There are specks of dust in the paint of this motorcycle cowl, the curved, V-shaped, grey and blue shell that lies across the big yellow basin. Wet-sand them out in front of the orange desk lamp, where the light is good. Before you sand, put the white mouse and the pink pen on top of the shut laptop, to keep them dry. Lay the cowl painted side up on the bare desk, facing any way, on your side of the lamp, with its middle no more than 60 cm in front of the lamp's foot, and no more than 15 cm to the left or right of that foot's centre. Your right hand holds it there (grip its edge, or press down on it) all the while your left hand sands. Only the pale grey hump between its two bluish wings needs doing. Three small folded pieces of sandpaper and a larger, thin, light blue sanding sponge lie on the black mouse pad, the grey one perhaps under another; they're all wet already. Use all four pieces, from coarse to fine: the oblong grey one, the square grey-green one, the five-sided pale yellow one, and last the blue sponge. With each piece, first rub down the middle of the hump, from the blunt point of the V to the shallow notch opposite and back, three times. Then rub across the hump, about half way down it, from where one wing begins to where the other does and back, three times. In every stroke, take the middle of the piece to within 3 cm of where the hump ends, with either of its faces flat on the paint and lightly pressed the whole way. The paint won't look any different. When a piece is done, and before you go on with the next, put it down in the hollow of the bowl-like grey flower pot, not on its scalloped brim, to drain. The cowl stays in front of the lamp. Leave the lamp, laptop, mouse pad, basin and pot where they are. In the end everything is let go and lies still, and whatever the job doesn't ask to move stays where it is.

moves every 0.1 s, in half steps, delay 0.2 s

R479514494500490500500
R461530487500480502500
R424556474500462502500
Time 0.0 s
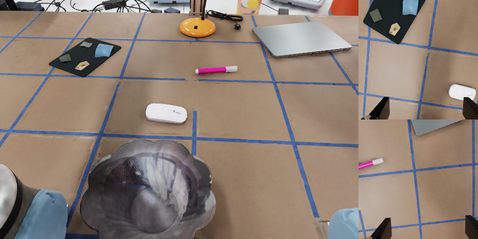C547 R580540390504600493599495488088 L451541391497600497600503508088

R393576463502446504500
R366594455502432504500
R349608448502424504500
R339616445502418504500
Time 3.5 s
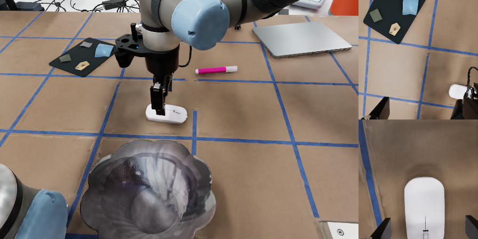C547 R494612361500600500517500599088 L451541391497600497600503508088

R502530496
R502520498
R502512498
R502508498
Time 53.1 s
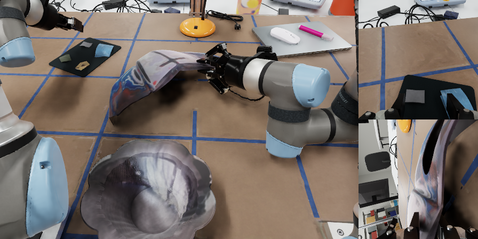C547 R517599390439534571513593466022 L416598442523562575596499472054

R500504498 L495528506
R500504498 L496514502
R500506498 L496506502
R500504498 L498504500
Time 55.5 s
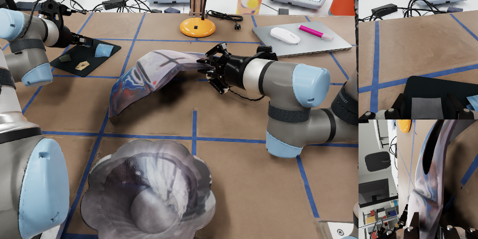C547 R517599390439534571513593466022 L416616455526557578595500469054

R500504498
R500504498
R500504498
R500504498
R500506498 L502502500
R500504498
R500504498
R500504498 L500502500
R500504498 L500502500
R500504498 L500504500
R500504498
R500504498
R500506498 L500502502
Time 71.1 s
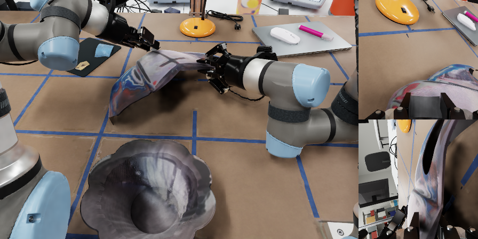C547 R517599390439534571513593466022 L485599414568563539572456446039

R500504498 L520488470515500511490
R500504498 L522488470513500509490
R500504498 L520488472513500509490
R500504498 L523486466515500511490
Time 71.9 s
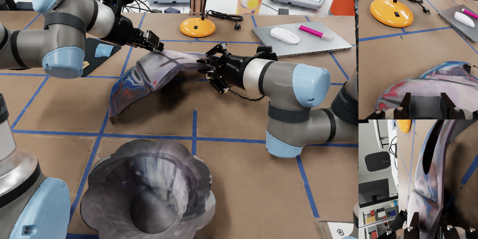C547 R517599390439534571513593466022 L488597409564563545574466442039

R500504498 L520492470509500507490
R500504498 L516492477506500505490
R500504498 L516492477506500505490
R500504498 L516492477506500505490
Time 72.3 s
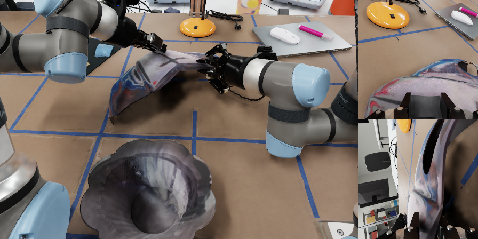C547 R517599390439534571513593466022 L491596406562563547575471440039

R500504498 L518492474508500505490
R500504498 L516494475508500505490
R500504498 L516494475508500503490
R500504498 L518494474506500503490
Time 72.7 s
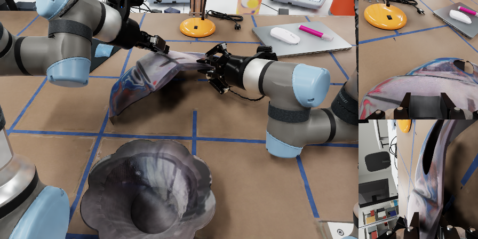C547 R517599390439534571513593466022 L492595403560563549575475440039

R500504498 L518494472506502503490
R500504498 L518494474504502504490
R500504498 L518494474504502504490
R500504498 L518494472504500504490
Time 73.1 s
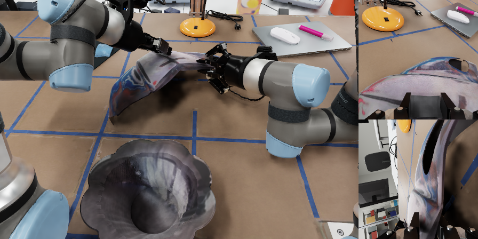C547 R517599390439534571513593466022 L494594400559562551576478439039

R500504498 L518494472
R500504498 L518494472504500504490
R500504498 L514494477
R500504498 L514494477
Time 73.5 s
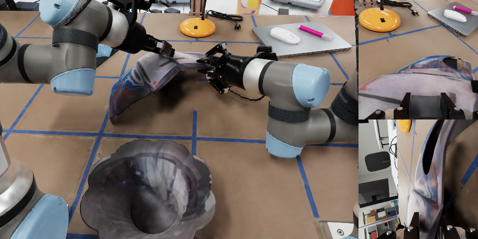C547 R517599390439534571513593466022 L496593397559562552576480438039

R500504498 L516494477504500504490
R500504498 L516494477
R500504498 L516494479
R500504498 L514496479504500504490
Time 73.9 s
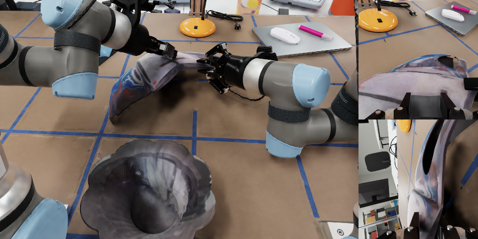C547 R517599390439534571513593466022 L498593395558562553576482438039

R500504498 L514496479506500503490
R500504498 L512496481506502503490
R500504498 L513496483506502503490
R500504498 L511496483504502504490
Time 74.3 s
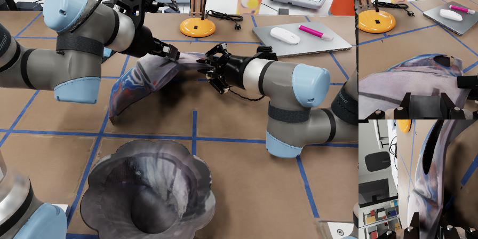C547 R517599390439534571513593466022 L500592392557562555577484438039

R500504498 L511496485504500504490
R500504498 L509498485504500504490
R500504498 L509498487504500504490
R500504498 L507498489504500504490
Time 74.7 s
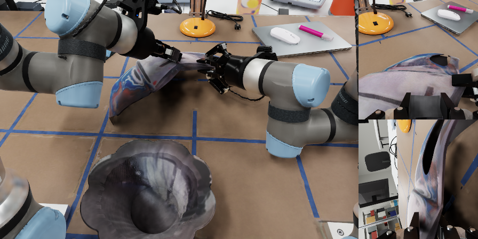C547 R517599390439534571513593466022 L501592390556561556577487437039

R500504498 L507498489504500504490
R500504498 L507498489
R500504498 L505498492504500504490
R500504498 L505498492
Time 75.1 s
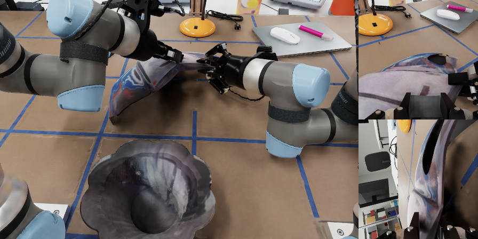C547 R517599390439534571513593466022 L502592389555561557577489437039

R500504498 L505498492
R500504498 L505498494504500502490
R500504498 L505498494
R500504498 L503498494
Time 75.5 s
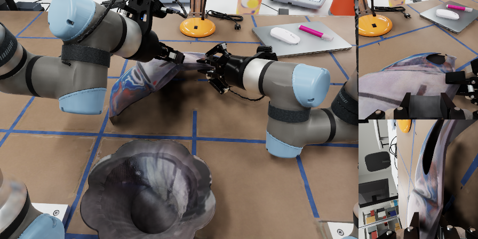C547 R517599390439534571513593466022 L503592388555561558577491437039

R500504498 L503500494504500502490
R500504498 L505500492
R500504498 L505502492
R500504498 L505502492502500504490
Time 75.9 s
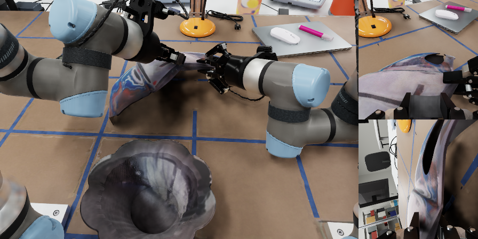C547 R517599390439534571513593466022 L503592387554560559577492437039

R500504498 L505502492
R500504498 L503502494
R500504498 L504502496
R500504498 L502502496
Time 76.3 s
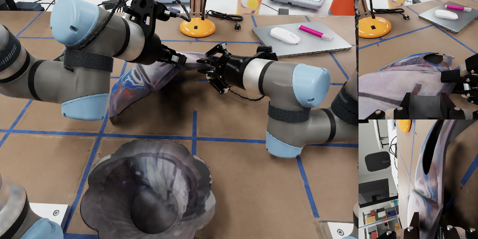C547 R517599390439534571513593466022 L504592386554560559577494437039

R500504498
R500504498
R500504498
R500504498 L502500498
R500504498
R500504498
R500504498
R500504498
R500504498 L500500500
R500504498 L498500502502502500490
R500504498 L497500506504502502490
R500504498 L493500511
R500504498 L491502513504500504490
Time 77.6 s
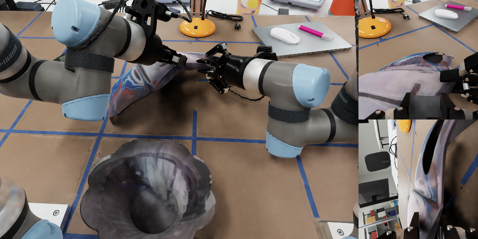C547 R517599390439534571513593466022 L504592386553560560577495436039

R500504498 L487502515
R500504498 L487502517
R500504498 L486502519498498500490
R500504498 L484502521
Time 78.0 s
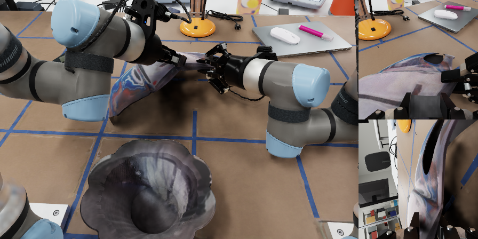C547 R517599390439534571513593466022 L504592387553559560576496436039

R500504498 L482502526496498498490
R500504498 L480502528496498496490
R500504498 L480502528494498497490
R500504498 L478502530494498495490
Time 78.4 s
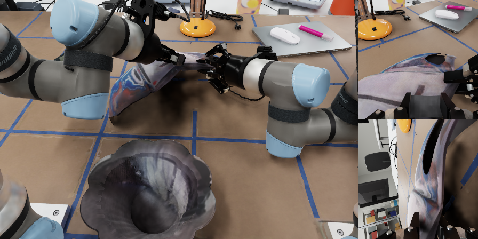C547 R517599390439534571513593466022 L503592387554560560577496436039

R500504498 L480502530494498497490
R500504498 L484502523494500497490
R500504498 L486504519494500497490
R500504498 L487504517494500497490
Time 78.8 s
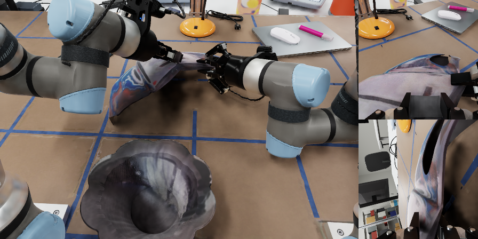C547 R517599390439534571513593466022 L501592390554560559577493436039

R500504498 L487504517
R500504498 L487504517
R500504498 L487502517
R500504498 L487502517496498498490
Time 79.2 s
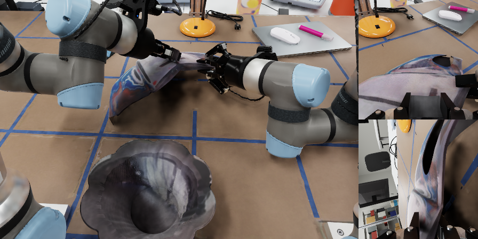C547 R517599390439534571513593466022 L500592392556560557576490436039

R500504498 L484504521
R500504498 L484504521
R500504498 L486504519
R500504498 L487504517
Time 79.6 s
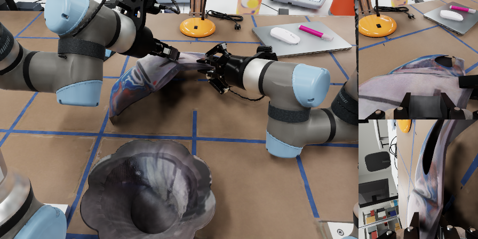C547 R517599390439534571513593466022 L499592393556561557577489437039

R500504498 L487502515498500498490
R500504498 L489502515
R500504498 L489502515
R500504498 L489502515
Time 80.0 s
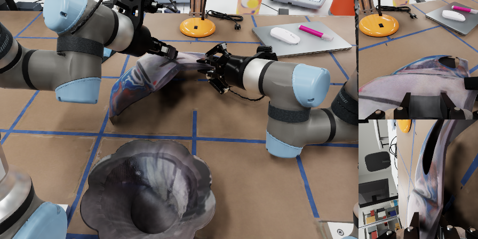C547 R517599390439534571513593466022 L498593395556561556577488437039

R500504498 L489502515498500500490
R500504498 L489502517
R500504498 L489502517496500498490
R500504498 L489502517
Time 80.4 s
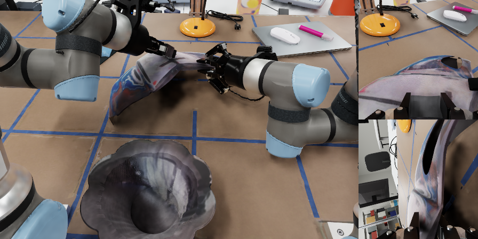C547 R517599390439534571513593466022 L497593396556561556576487437039

R500504498 L489502517
R500504498 L489502517
R500504498 L487504517498500498490
R500504498 L486504519
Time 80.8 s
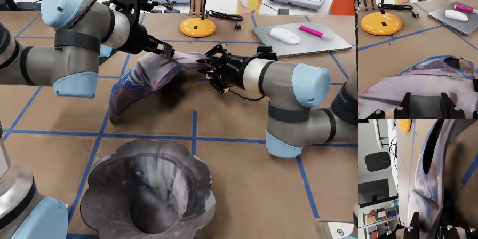C547 R517599390439534571513593466022 L496593398557562555576486437039

R500504498 L484506521496500496490
R500504498 L482508526494500497490
R500504498 L484508523496500496490
R500504498 L482508524494498497490
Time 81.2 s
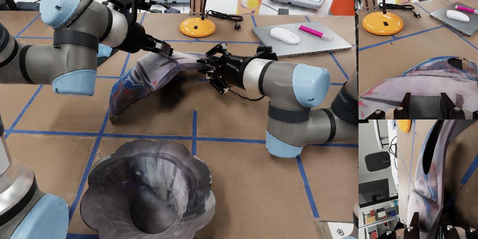C547 R517599390439534571513593466022 L495594400557561554576484437039

R500504498 L482508526
R500504498 L478508530494498497490
R500504498 L480508528
R500504498 L480508528
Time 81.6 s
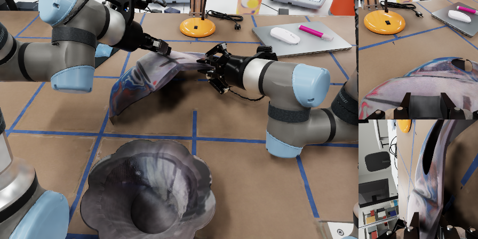C547 R517599390439534571513593466022 L493595402558562553576482437039

R500504498 L480508526496500496490
R500504498 L480508528494500497490
R500504498 L484506521
R500504498 L484506523494500497490
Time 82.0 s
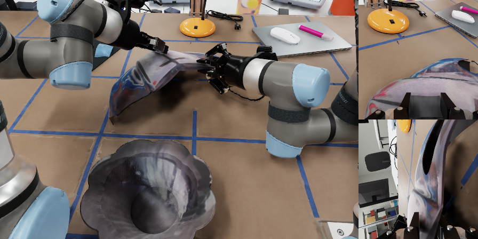C547 R517599390439534571513593466022 L491596405559562552576480438039

R500504498 L484508523494500497490
R500504498 L484508523494500497490
R500504498 L482508526494500495490
R500504498 L482510526492500495490
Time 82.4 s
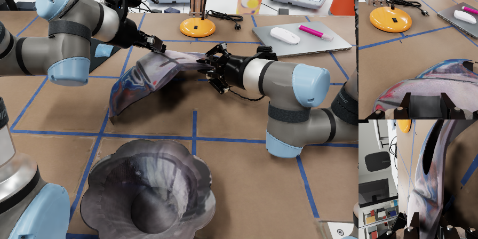C547 R517599390439534571513593466022 L489596408560562550575477439039

R500504498 L484510523492500495490
R500504498 L484510523489500493490
R500504498 L482510524489498493490
R500504498 L486508519491498493490
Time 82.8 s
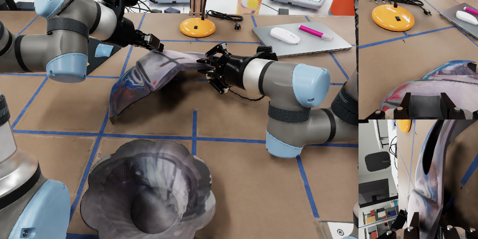C547 R517599390439534571513593466022 L488598410561563548575473439039

R500504498 L484510521489498493490
R500504498 L480512524485498491490
R500504498 L480512524485498491490
R500504498 L480512526485498491490
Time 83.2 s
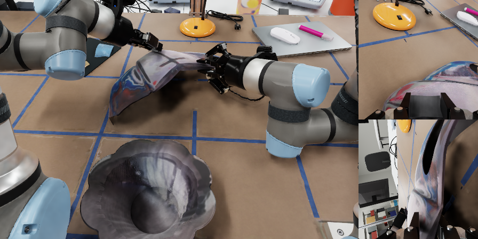C547 R517599390439534571513593466022 L487598412563563546574470440039

R500504498 L482510524485500491490
R500504498 L486508519489500493490
R500504498 L487508517489500491490
R500504498 L487508517489500491490
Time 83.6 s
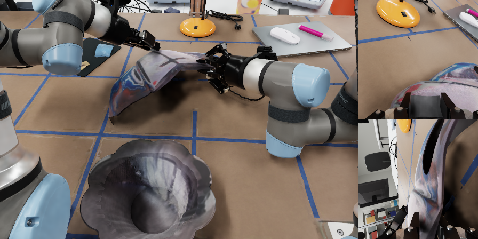C547 R517599390439534571513593466022 L485600415565563543573463443039

R500504498 L487508517489500493490
R500504498 L489506513492500495490
R500504498 L491508513492500495490
R500504498 L491508513492498495490
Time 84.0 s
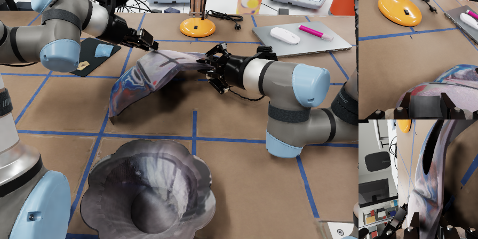C547 R517599390439534571513593466022 L484601416567563540572458444039

R500504498 L491508513492498495490
R500504498 L491508511492498495490
R500504498 L491508511494500495490
R500504498 L493506509496500496490
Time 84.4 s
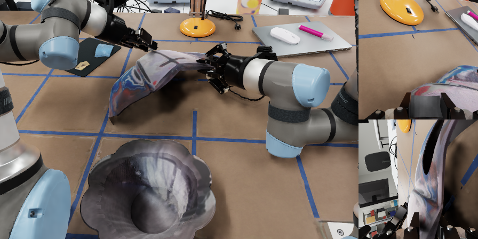C547 R517599390439534571513593466022 L483602418568562538571455446039

R500504498 L493506509496500496490
R500504498 L493506507
R500504498 L493506507496500498490
R500504498 L493506507496500498490
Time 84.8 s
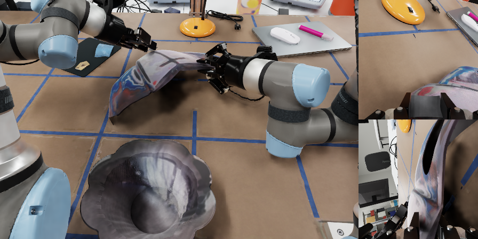C547 R517599390439534571513593466022 L482602419570562536570452447039

R500504498 L493506509496500498490
R500504498 L493506509496500498490
R500504498 L493504509496500496490
R500504498 L495504506
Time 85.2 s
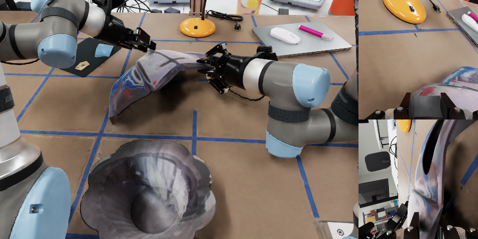C547 R517599390439534571513593466022 L482603419570562535570451448039

R500504498 L495504506496498496490
R500504498 L495504506
R500504498 L495504506496498498490
R500504498 L495504506496500498490
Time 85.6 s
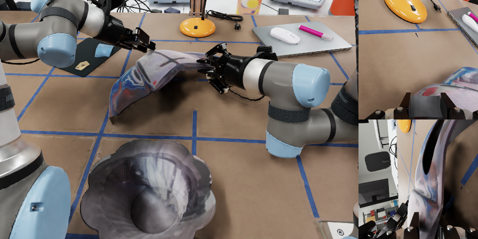C547 R517599390439534571513593466022 L481604420571562534569449448039

R500504498 L495504506
R500504498 L495504506
R500504498 L494502504
R500504498 L496502502
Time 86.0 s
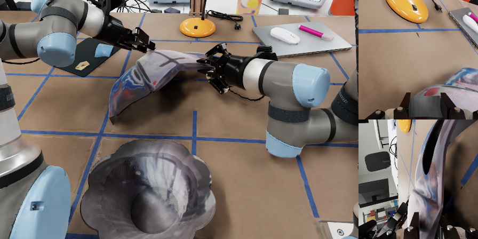C547 R517599390439534571513593466022 L481604420571562533569448449039

R500504498 L496502502
R500504498 L496502502
R500504498 L496502502
R500504498 L496502502
R500504498 L496502502
R500504498
R500504498
R500504498
R500504498
R500504498 L498498500496498498490
R500504498 L500494496492498495490
R500504498 L503490492492498495490
R500504498 L507484485492500495490
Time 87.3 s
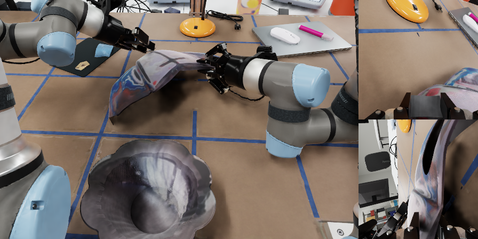C547 R517599390439534571513593466022 L481604421572561533568447450039

R500504498 L507486487496500496490
R500504498 L509482485500500500490
R500504498 L511482483504500502490
R500504498 L511484485
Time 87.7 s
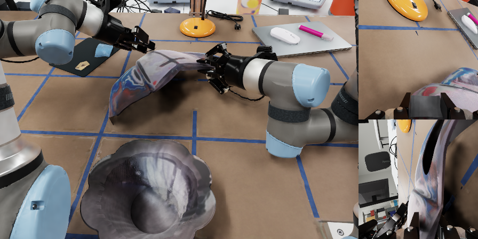C547 R517599390439534571513593466022 L481604419573561531568444452039

R500504498 L513486483508500505490
R500504498 L514486481511500507490
R500504498 L513488483511500507490
R500504498 L514488481513500509490
